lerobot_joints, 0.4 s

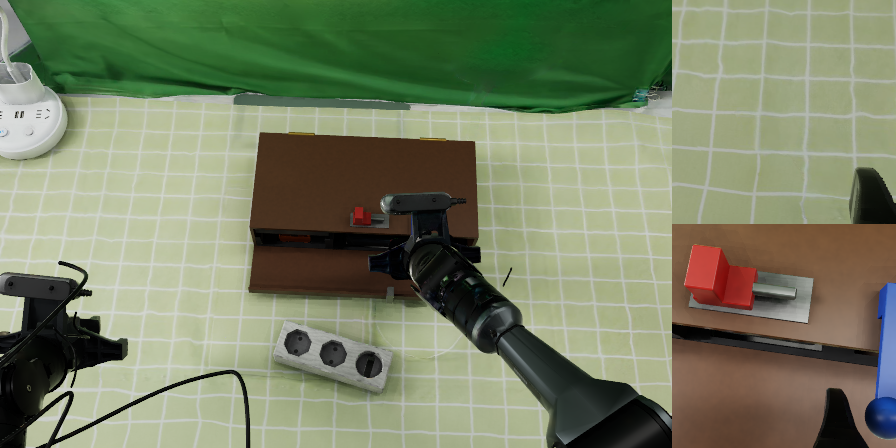R joints 35 109 -74 -24 33 44, 409 -73 92, 50 9 -86, 17 -99 -1, 35. L joints 13 55 -40 -11 45 20, 246 332 172, 56 0 -83, 1 -100 1, 23. Camera 11 9 1027, 42 3 -91, 7 -100 0
{"right_j1.pos": 35.2, "right_j2.pos": 108.5, "right_j3.pos": -74.4, "right_j4.pos": -24.5, "right_j5.pos": 32.6, "right_j6.pos": 43.9, "right_grip.pos": 35, "left_j1.pos": 12.5, "left_j2.pos": 55.4, "left_j3.pos": -39.6, "left_j4.pos": -10.7, "left_j5.pos": 44.7, "left_j6.pos": 19.6, "left_grip.pos": 23}

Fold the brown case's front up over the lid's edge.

{"right_j1.pos": 35.7, "right_j2.pos": 106.2, "right_j3.pos": -74.0, "right_j4.pos": -23.7, "right_j5.pos": 34.6, "right_j6.pos": 43.5, "right_grip.pos": 36, "left_j1.pos": 12.5, "left_j2.pos": 55.4, "left_j3.pos": -39.6, "left_j4.pos": -10.7, "left_j5.pos": 44.7, "left_j6.pos": 19.6, "left_grip.pos": 23}
